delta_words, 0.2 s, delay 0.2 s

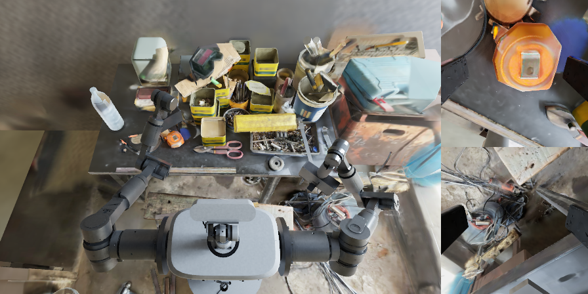R 428 1214 417, 1 100 -2, -74 2 67, 94. L -285 1157 700, 0 100 -1, 81 1 59, 94. Camera 1235, -1 88 47, 100 1 0

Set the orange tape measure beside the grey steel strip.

R right 0 tipaway 0 L right 15 up 4 away 4 ccw 1 close 1
